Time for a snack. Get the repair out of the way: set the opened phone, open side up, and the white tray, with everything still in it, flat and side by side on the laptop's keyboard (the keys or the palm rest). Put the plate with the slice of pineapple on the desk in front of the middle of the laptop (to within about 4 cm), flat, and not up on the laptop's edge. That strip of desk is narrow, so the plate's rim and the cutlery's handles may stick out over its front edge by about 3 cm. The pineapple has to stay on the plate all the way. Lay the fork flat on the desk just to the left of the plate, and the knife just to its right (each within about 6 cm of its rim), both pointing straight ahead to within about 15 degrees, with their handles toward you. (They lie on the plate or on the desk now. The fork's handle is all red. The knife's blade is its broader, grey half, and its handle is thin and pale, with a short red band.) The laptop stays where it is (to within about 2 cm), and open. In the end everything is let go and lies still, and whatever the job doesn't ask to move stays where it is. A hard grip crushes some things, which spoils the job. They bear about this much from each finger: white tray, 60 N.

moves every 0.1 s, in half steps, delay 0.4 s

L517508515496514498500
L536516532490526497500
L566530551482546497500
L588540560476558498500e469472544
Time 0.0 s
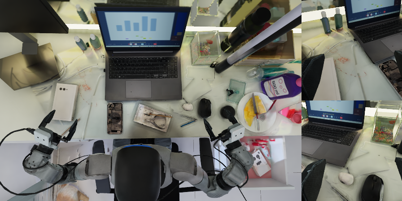C583 R563672256463527589593506537083e565681187 L425672256537525589593499462082e424692197

L600548559472564504500e467462550
L606548551470564508500
L599546539471560520500
L594546527472558528500
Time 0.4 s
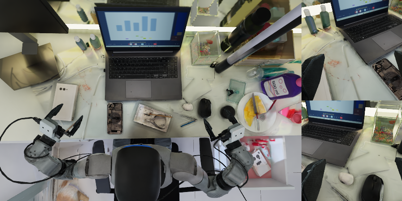C583 R563672256463527589593506537083e565681187 L436678266559535573579492439082e420688204

L577546513479554538500
L566542503485552541500
L554540494493550547500
L545536491499550548500
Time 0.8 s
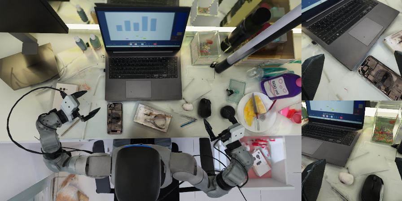C583 R563672256463527589593506537083e565681187 L453685274574554541554490416082e415679216

L537536485508552552500
L533534484512558555500
L525536482520566559500
L521536482524572560500
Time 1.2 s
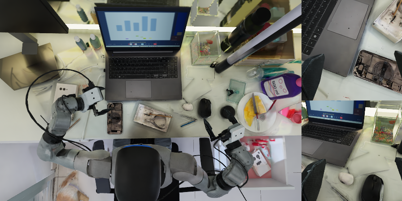C583 R563672256463527589593506537083e565681187 L462690274567572520531498405082e415670227

L515534481532580558500
L513528483536588556500
L505522482535592546500e511472517
L505518482535596540500e505472508
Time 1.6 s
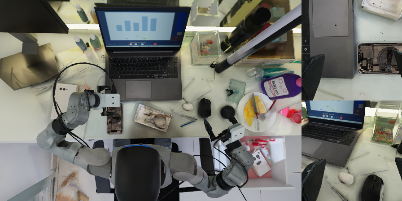C583 R563672256463527589593506537083e565681187 L469695271544590506490511401082e418664237

L498514470526596530500
L499512464520598527500
L489512455508594524500
L482516449500592524500
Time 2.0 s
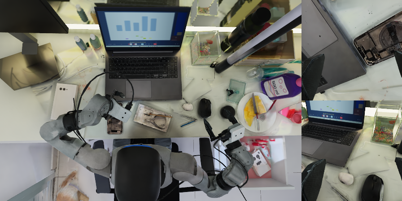C583 R563672256463527589593506537083e565681187 L471700266517598507431517429082e421661242

L477516452491576521500
L477514460489560517500e500486498
L486506477493534509500e500484498
L495500490498516502500
